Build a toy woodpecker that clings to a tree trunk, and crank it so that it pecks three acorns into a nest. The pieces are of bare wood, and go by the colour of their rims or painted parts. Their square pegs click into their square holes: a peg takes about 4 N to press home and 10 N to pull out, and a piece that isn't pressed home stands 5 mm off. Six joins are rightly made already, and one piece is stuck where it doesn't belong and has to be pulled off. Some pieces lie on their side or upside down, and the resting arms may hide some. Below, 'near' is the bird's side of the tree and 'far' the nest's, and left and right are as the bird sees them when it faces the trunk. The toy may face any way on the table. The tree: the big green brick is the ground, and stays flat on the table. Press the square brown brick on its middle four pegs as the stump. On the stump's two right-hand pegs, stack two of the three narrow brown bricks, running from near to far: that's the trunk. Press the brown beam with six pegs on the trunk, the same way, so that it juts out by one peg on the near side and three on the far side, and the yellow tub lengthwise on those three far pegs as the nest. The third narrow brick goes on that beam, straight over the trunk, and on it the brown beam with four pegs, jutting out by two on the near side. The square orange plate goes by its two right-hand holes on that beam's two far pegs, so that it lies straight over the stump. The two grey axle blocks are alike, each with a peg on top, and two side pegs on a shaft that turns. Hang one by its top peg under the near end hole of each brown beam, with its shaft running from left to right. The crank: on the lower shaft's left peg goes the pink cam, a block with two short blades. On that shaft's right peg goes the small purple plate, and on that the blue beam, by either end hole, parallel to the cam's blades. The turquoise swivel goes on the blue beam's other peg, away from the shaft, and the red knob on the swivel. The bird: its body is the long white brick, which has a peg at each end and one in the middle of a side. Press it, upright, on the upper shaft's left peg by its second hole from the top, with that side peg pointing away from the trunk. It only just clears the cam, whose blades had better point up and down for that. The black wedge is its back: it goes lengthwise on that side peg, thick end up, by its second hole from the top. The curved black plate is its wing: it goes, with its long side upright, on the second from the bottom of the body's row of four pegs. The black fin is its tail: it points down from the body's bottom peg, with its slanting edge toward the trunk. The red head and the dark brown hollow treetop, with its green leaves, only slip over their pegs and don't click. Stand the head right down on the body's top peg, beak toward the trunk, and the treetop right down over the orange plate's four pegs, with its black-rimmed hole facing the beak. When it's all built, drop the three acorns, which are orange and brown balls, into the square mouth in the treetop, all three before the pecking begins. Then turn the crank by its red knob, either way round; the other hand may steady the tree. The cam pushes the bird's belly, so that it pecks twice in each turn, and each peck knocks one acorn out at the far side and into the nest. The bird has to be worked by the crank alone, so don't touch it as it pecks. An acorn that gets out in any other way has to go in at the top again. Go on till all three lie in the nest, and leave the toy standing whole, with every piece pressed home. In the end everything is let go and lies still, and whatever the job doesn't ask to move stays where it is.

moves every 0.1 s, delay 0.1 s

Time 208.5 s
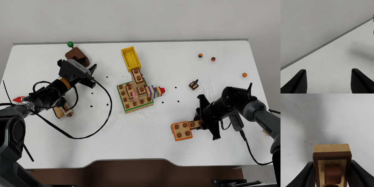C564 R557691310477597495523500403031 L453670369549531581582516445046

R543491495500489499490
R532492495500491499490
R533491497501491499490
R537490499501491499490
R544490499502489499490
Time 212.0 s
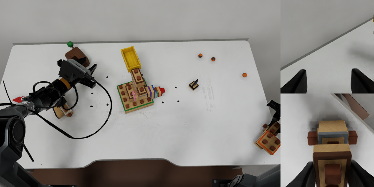C564 R630696308484597485569501428031 L453670369549531581582516445046

R502500497
R502500497
R502499498
R502499499
hold
hold
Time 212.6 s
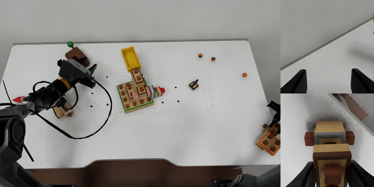C564 R630696307484597484570500428031 L453670369549531581582516445046

hold
R499499500499501500490
R498500500
R498501500
R498502499499501501490
R498502499
R498502500
R498502500
R498501500
R498501500
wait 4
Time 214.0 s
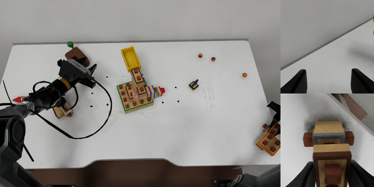C564 R630696307484597484569499428031 L453670369549531581582516445046

R499499500
R498498500
R498499500
R499500500499501501490
hold
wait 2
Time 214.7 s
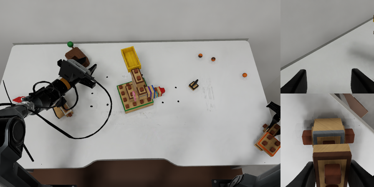C564 R630697306483597482569499427031 L453670369549531581582516445046

R501499502
R501499502
R501499502
hold
hold
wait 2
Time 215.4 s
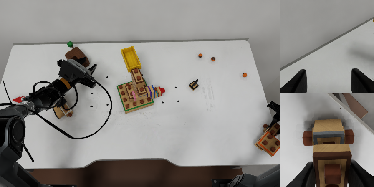C564 R630696307483597483568499427031 L453670369549531581582516445046

R499501500
R499503501
R498504500499499501490
R498505500
R499504500
R499504499
R500505500
R501506501501500500490
R501506501
R501505501
